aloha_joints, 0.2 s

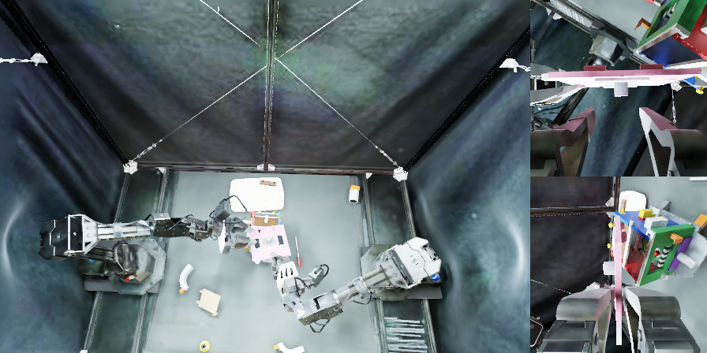R joints 25 11 8 -61 84 -155, 6 -31 237, 81 31 -50, -50 -9 -86, 6. L joints 17 -16 45 56 -20 -79, 65 39 245, 0 -95 -30, 87 15 -48, 43. Camera -212 12 1254, 44 -1 -90, 2 -100 2
[0.300, -0.283, 0.784, 0.980, -0.354, -1.378, 0.66, 0.431, 0.193, 0.135, -1.057, 1.458, -2.712, 0.09]

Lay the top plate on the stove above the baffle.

[0.270, -0.184, 0.758, 0.769, -0.401, -1.183, 0.67, 0.432, 0.186, 0.134, -1.057, 1.457, -2.712, 0.00]
